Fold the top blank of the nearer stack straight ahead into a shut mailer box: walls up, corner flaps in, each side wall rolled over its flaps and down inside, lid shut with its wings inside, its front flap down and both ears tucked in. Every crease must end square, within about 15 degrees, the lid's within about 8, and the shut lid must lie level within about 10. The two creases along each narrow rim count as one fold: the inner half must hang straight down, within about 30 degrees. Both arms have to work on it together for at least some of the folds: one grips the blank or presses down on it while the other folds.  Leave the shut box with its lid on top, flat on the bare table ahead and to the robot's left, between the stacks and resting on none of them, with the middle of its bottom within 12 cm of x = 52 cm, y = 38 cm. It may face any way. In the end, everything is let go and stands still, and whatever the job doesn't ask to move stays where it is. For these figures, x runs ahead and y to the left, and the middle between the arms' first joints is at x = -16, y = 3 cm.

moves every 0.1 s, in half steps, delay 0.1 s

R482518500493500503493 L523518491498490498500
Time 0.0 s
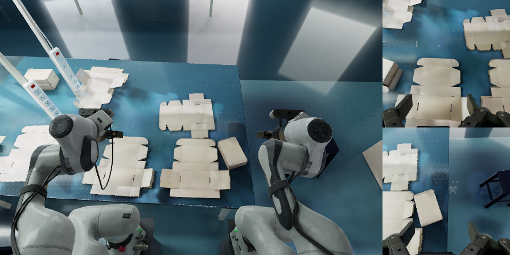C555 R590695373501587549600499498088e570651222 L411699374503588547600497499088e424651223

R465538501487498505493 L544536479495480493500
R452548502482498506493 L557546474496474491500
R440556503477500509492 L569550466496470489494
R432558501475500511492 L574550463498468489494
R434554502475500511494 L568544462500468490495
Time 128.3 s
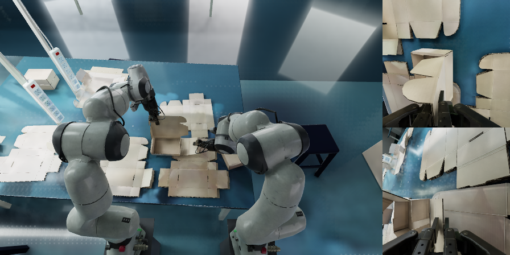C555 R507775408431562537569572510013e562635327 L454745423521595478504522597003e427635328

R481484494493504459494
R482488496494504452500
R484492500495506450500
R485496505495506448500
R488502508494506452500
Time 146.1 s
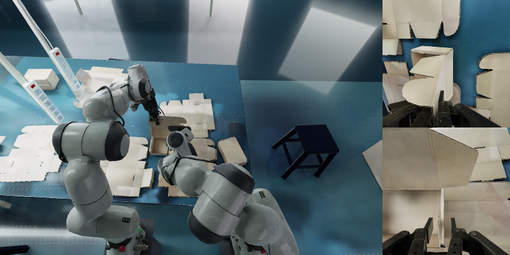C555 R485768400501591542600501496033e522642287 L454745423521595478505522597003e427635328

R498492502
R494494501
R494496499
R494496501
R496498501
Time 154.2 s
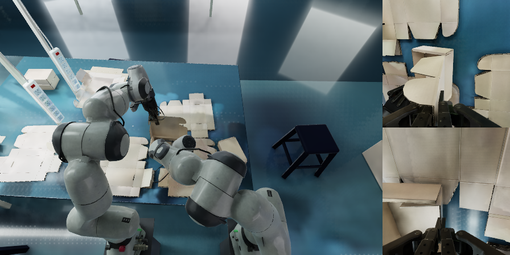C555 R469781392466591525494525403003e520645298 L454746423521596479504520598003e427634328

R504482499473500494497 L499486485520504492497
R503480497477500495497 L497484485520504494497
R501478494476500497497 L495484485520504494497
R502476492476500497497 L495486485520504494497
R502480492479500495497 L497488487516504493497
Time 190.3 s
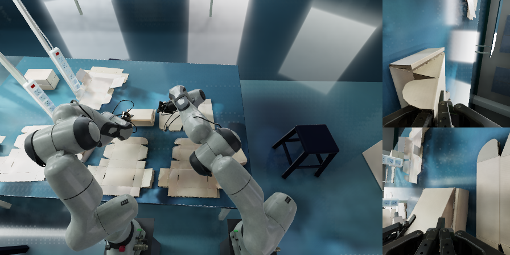C555 R446763463422560515562578507000e525681345 L406767455525547585500412548003e400642334

R498494498 L502490492
R503498497 L502492498
R503500497 L502494502
R503502497 L501496504
R501502496 L499500504
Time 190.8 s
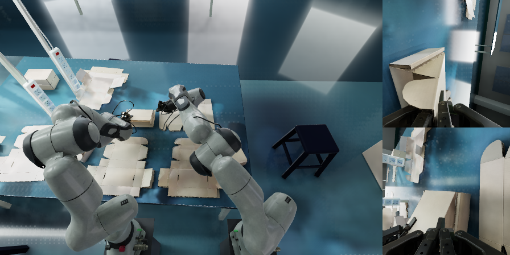C555 R445762463421560515561579508000e525681345 L407765453525547585501412548003e400641332

R501502496 L499502504
R501502496 L499502504
R501502496 L499502504
R501502496 L499502504
L499502504
L499502504
L499502504
L499502504
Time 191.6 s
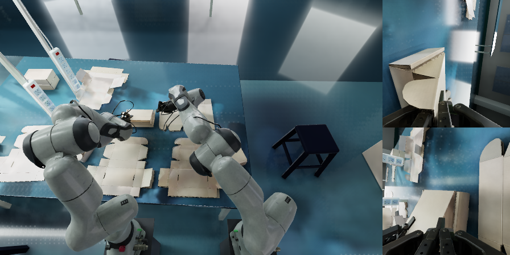C555 R445763463422560514562578508000e525681345 L406765453525547585501412548003e400641332

R500496500 L499502504
R500496500 L499502504
R500496500 L500508500
R500496500 L501514496502500498497
R500496500 L501518494504500499497
R500496500 L500524490506500499497
R500496500 L502524490508502500497
R500496500 L500524490510502502497
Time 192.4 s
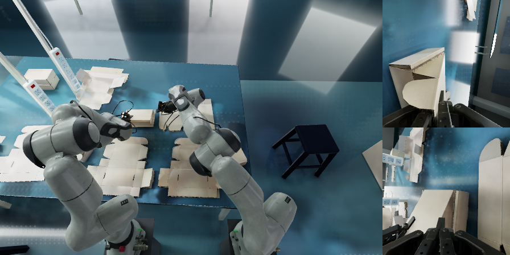C555 R446763463422560514562578508000e525681345 L406766453524547585499412548003e400641332

R500496500 L500518492510502502497
L500514492508502502497
L499512494505502503517
L499510494505502503517
L499510494503502503516
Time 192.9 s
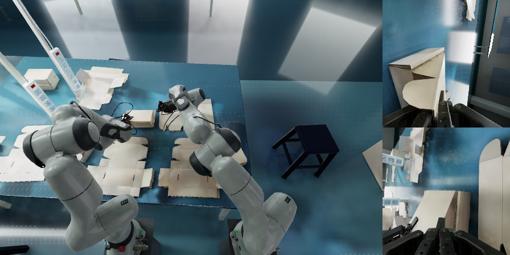C555 R446762463422560514562578507000e525680345 L406767453524544586499411546009e400642333

L501508496
L501506496
hold
hold
hold
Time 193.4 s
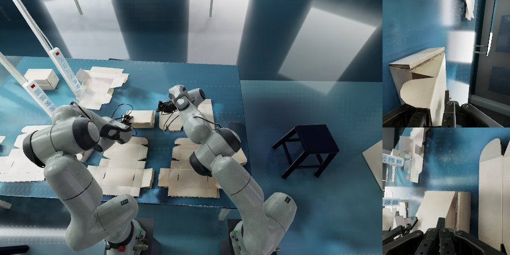C555 R446762462421560514561579507000e525680344 L406768452524543587500411545020e399642333

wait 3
L500498500500500500520
L500498500500500500520
L500498500500500500518
L500498500500500500505
hold
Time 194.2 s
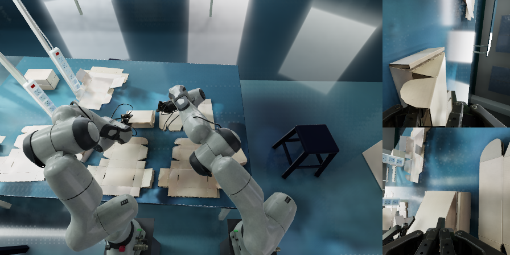C555 R446762462421560515561579508000e525680344 L406768452524543587500411545040e399642333

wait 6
L501492488
L500486473
L501476449
L501466429
R496500499 L503452411
R494500501 L506444399
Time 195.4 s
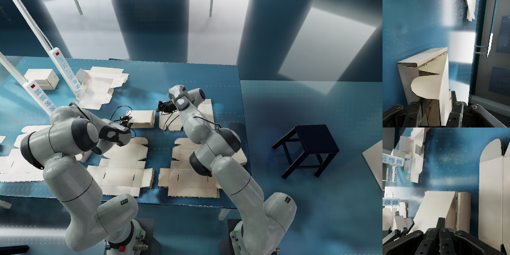C555 R446762462421560515561579508000e525680344 L406768447524544587500411545040e400640330

R496500501 L508450418
R488502499 L510450424
R482502500500498500500 L511450431
R472504498 L521450441490490500500
R464506498 L528448449479478504500
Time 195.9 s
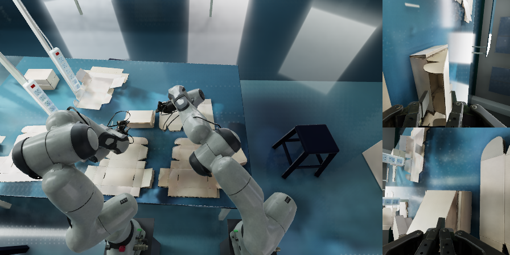C555 R444763462421560514561579507000e525681344 L405762434522544587501411545040e406632320

R455508500 L544450460468468507500
R450510503500498498500 L557450472465466511500
R461512508 L551458483476478509500
R461514508 L542470497476490509493
R463514508 L524486503474494509493
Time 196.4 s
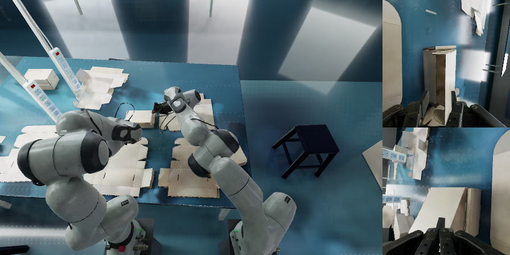C555 R438763460421559514561579509000e523682344 L413756428505559580495420559039e417627312

R461514508 L515496507472496508493
R470512508 L512496513478496505500
R472512508498500498500 L519502516481496502492
R474512509 L519510516481496502493
R474510509 L517516516479494502494
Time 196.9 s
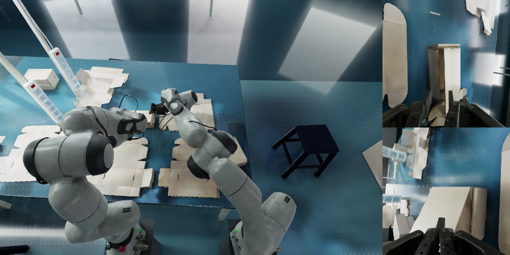C555 R434764459421559513561579510000e522685344 L415753427501569572500428569028e420627312

R472510508 L517516518478492499500
R472512506 L518516518478492499500
R476512507 L514514519482492500500
R480512506 L506512518487494501500
R486510507 L501510515492494500500
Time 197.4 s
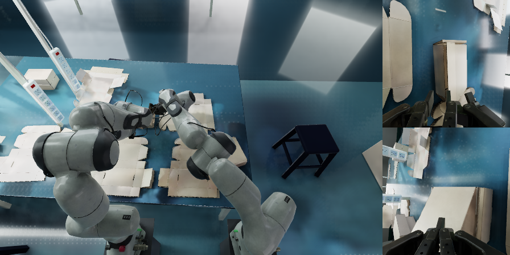C555 R431764459420559513560579510000e522688344 L418755427499576565501435576024e423628317

R490508508 L500508510494494499500
R490508506 L500506508495494497500
R492508507 L500504508495494497500
R492508507 L500504510497494497500
R496506507 L500504508
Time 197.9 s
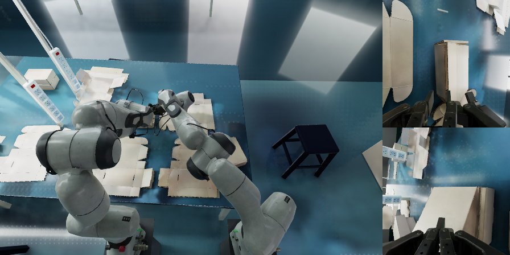C555 R429765459421559513560579509000e522689344 L418755428498577563499437577024e423629319

R501502506 L501504506
R503500505 L502504500
R504498501
R504498499
R503498497 L500496498
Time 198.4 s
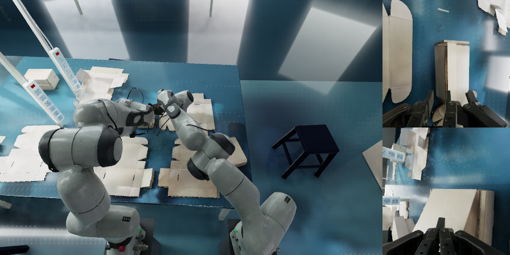C555 R429765461421560514561579509000e522692345 L418756429498578562498437578024e424630320

R501500494 L500496498
R501500494 L500496498
R501498494 L500496498
R501498494 L500496498
R501498494 L500496498
R501498494 L500496498
R501498494 L500496498
R501498496 L500496498
R501498496 L500496498
L500496498
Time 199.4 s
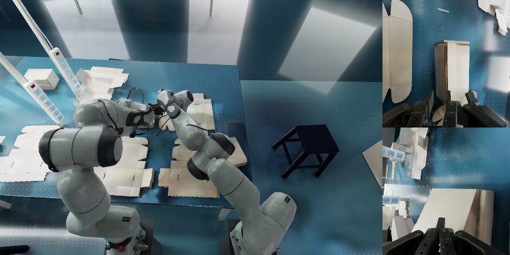C555 R429765461421560513561578509000e522692345 L418756429498578562498437578024e424630320

L500496498
L500496498
L500496498
L500498498
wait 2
L501502496
L501502496
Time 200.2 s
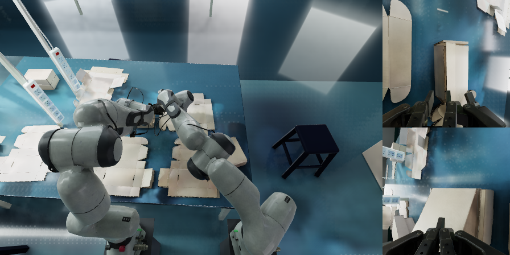C555 R429765460421560513561578509000e522691345 L418756430498578563498437578024e424630320

L501502496
L501502496
L501500496
hold
hold
hold
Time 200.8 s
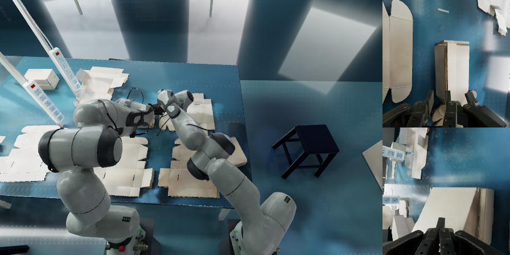C555 R429765460421560513561578509000e522691345 L418756429498578563498437578024e424630320

hold
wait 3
R499508506500498500500 L502502500500500500492
R498516508 L502502500500500500492
R498524510 L502502500500500500484
R495530511 L502502500500500500491
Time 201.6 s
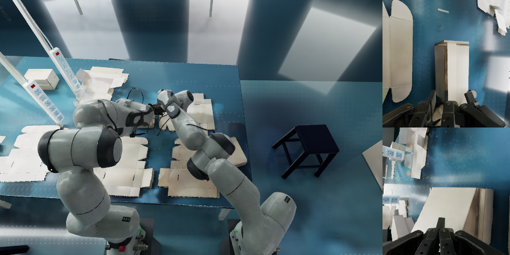C555 R429765460422561513562578509000e522691345 L418756429498578563498437578016e424630320

R494536511 L502502500500500500484
R492538510 L502502500500500500491
R490538508 L502504502500500500492
R488536508 L503506503e518502502
R488534508 L505512507e521504507
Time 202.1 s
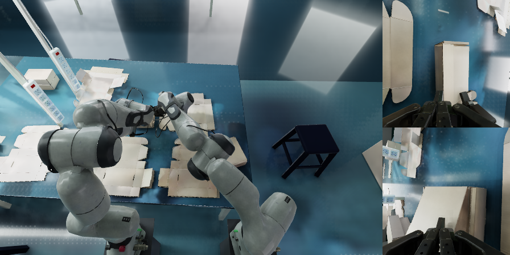C555 R430771460422562512563577508000e522694346 L418756429497578563497437578000e424630320

R488532510 L504516511500506502500
R488530510503498505500 L494522519498512510500
R489528512505498505500 L482528525499514512500
R489524512505498505500 L477536532499516514500
R489522514505500505500 L478546536497516514500
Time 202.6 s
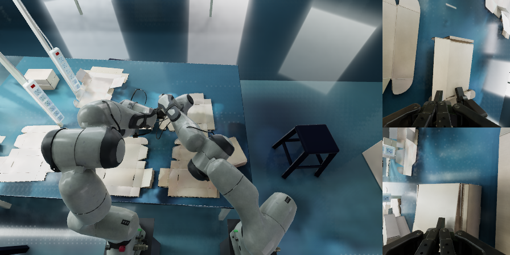C555 R430775459422562511563577509000e522697346 L421757428498578563489438577000e426630320

R489516514505500505500 L479552538497516514500e532530552
R489512514505500507500 L480550543497516514500e535532555
R488512516503502507500 L484546544497516514500
R489512514503502507500 L491542539497516516500
R489512514503502505500 L487532540497516516500
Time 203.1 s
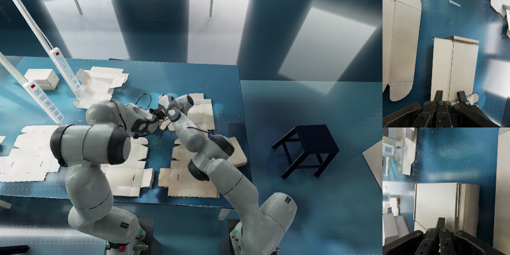C555 R430777459422562510563577509000e523698347 L420763430499578563488438577000e429632324

R489512514503502505500 L480526543499516516500
R489512514503502505500 L480526543499516514500
R489512514503502505500 L481526541499516514500
R489510514503502505500 L482526537497516514500
R491510512 L482522535497516514500
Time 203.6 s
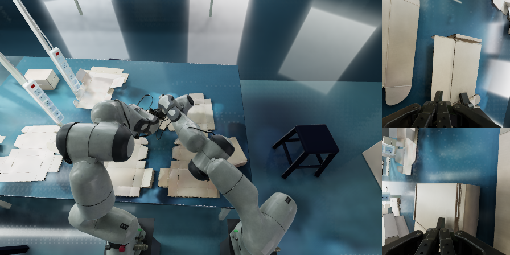C555 R430777459422562510563577509000e523699347 L421767432499578563489438577000e431635328

R492510510 L483518533497516514500e520522529
R492510510 L483516531497516514500e519520527
R494510509 L486514528497516514500
R494510507 L490514526497516516500
R494510507 L488512526497516516500
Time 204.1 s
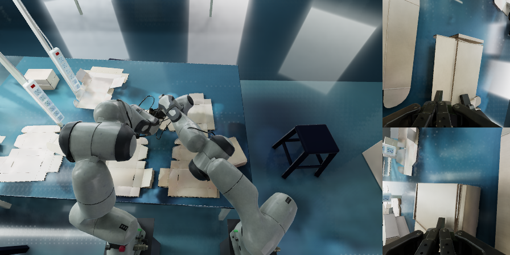C555 R429777460421561511562578510000e523700347 L420768433499578562488438577000e432636329

R494510507 L486510526499516516500
R494510507 L485508521499516514500
R494510507 L484502515499516512500
R494510507 L488496510500514510500
R494510507 L491492504500510508500
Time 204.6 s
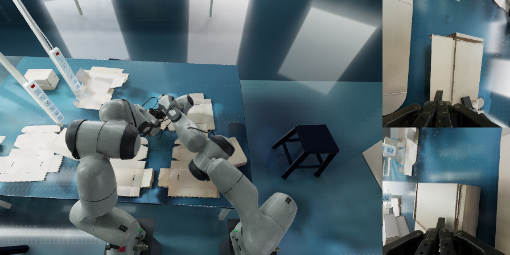C555 R429777460421561511562578510000e523700348 L420771436498579562493438578000e434638332

R494510507 L496490501501508504500
R494510507 L496492499
R494510507 L498494498
R494510507 L499494496
R494510507 L499494496
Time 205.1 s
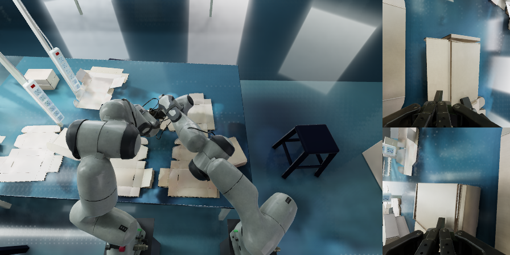C555 R429777460421561511562578510000e523700348 L419771437498579562498438579000e434638332

R494510507 L501494496
R494510507 L501494496
R494510507 L503494495
R494510507 L503494495
R494510507 L503494495
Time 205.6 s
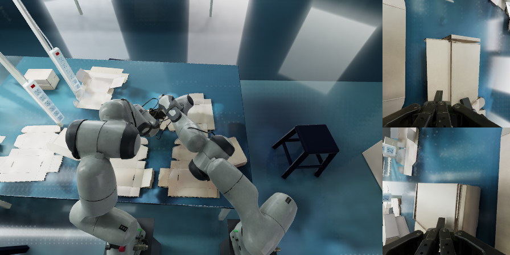C555 R429777460421561511562578510000e523700348 L418770437498579562498438579000e434638332

R494510507 L501496494
R494510507 L501500494
R494510507 L501502494
R494510507 L501502496
R494510507
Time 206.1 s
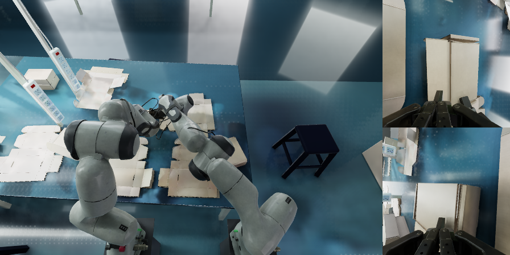C555 R429777460421561511562578510000e523700348 L419770437498578562498438578000e433637331

R494510507
R494510507
R494510507
R494510507 L497514505
R494510507 L492526510
R494510507 L489540514500502500500
R494510507 L486552515
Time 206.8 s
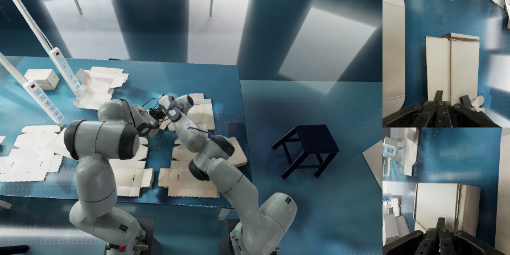C555 R429777460421561511562578510000e523700348 L419770437499578563498437578000e433638332

R494510507 L486562515
R494510507 L488570516
R494510507 L490568518495498505500
R494510507 L489562522497498505500
R494510507 L489556530497496505500
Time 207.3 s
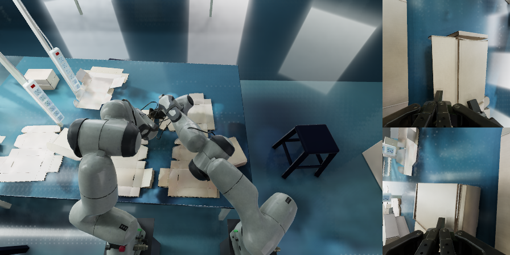C555 R429777460421561511562578510000e523700348 L419777437502578562499438578000e434640335

R494510507 L490552537499496504500
R494510507 L489548539499496504500
R494510507 L489546541499494504500e531548544
R494510507 L489542543499494504500e529548543
R494510507 L489540541499494504500
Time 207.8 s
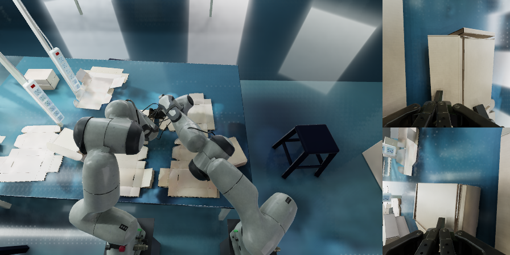C555 R429777460421561511562578510000e523700348 L418782440502578562500438578000e435644339

R494510507 L492534535497494503500
R494510507 L494532536497494503500
R494510507 L494530536497494503500
R494510507 L495528534497494503500
R494510507 L493528533495494503500
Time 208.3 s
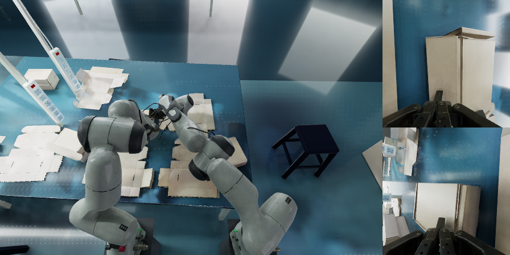C555 R429777460421561511562578510000e524700348 L418784443501578563500437578000e436647342

R494510507 L494526529495494503500
R494510507 L492526527495494503500
R494510507 L493524521495494503500
R494510507 L492524519495494503500
R494510507 L492524517495496503500
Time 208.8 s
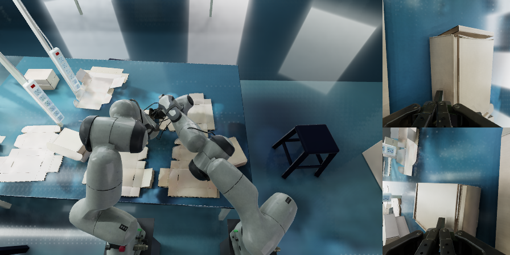C555 R429777460421561511562578510000e524700348 L418785445501577563500437577000e437648343

R494510507 L492524517495496503500
R497510505 L493524515495496503500
R497510505 L495520511
R497510505 L496514507
R497510505 L499504504
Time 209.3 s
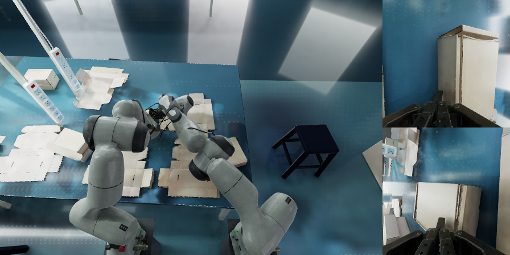C555 R429777460421560511561578510000e524700348 L417788447499579562499438579000e437651345

R497510505 L500496500
R499510504 L500490498
R499510504 L501490496
R499510504 L501490496
R499510504 L501490496
R499510504 L501492496
R499510504 L501492496
R499510504 L501492496
R499510504 L501492496
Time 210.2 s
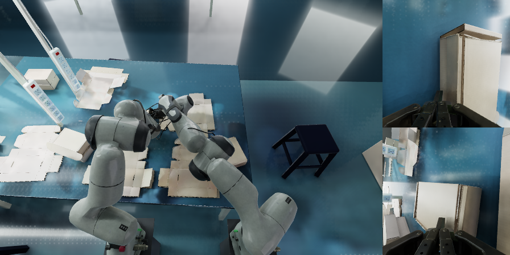C555 R429777460421560511561578510000e524701348 L417789448499579561500439579000e438652346

R499510504 L501492494
R499510504 L503496495
R499510504 L503498495
R499510504 L501502494
R499510504 L501504494
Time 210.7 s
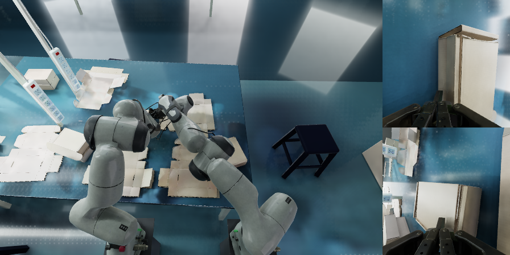C555 R429777460421560511561578510000e524701348 L417787448499579562499438579000e438651346

R499510504 L503504497
R499510504 L502504498
R499510504
R499510504
R499510504
R499510504 L500496490
R499510504 L498492479
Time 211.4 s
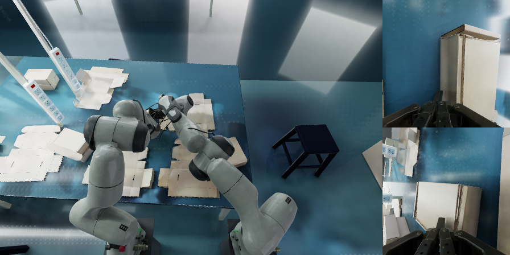C555 R429777460421560511561578510000e524701348 L417788447499579561499439579000e437651345

R499510504 L495482474
R499510504 L491470476
R502500502 L472450486498504498500
R502490502 L452436494497508495500
R504482501 L429432499494506490500
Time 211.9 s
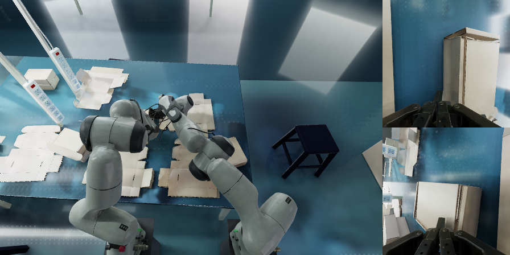C555 R429777460421560511561578510000e524701348 L416785444501580560501440580000e435648343

R504474499 L409434503494504489500
R506470499 L414444500496502491500
R516472500 L418464509492502488500
R525472499500504500500 L429480517489502485500
R529472498 L435492525487502483500
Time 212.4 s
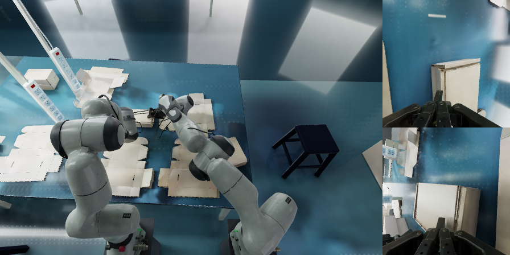C555 R429777461421560512562578509000e524700348 L401774446509582557502443582000e419641337

R542474497502504500500 L430498540487500483500
R550474497502504502500 L425498553489500483500
R548474494 L431496565491500486500
R549476492500506502500 L435510580496498491500
R545478491 L444526586
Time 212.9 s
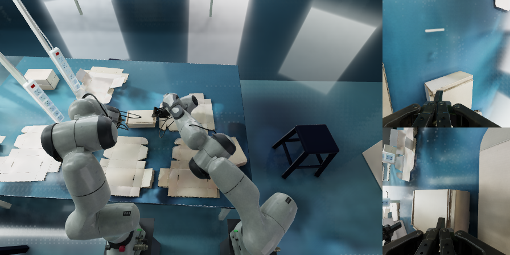C555 R437777463422561515563578508000e524695347 L391770449521584549499450587000e413641337

R533478489 L456534578
R523482489 L465544574
R513484488 L469544567
R508488490 L468540563
R505484489 L470532553
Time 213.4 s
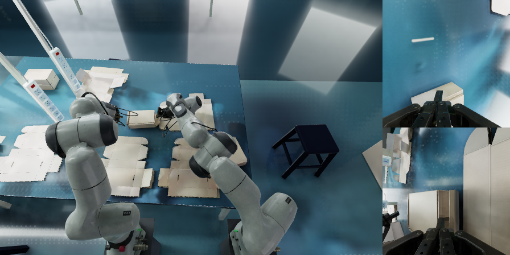C555 R443778463423562516564577506000e524692347 L387774457523584549498451587000e411647342

R502488490 L474528545
R498490491501500506500 L479526538
R498494491501500506500 L482524535
R495496493503500507500 L484526533
R497500493503498505500 L484526533
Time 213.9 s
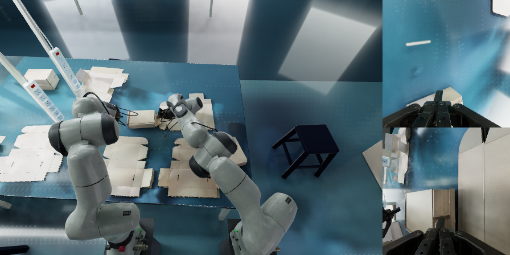C555 R444780463423562516563577505000e524692347 L386776460523585548498451587000e411650345

R497500495 L486526534
R497494497 L486522534
R494488499 L486520534
R492482500503500507500 L486516534
R492480500503500507500 L485516531
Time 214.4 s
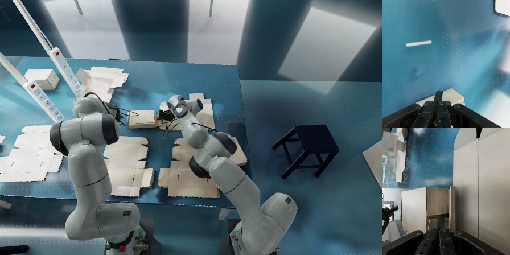C555 R445783462423562516564577506000e524693347 L386778460523585548498451587000e410651346

R492480500503500507500 L485516531
R492480500 L485516531
R494482499 L485514530
R495484497 L486508526
R497486497 L490502518
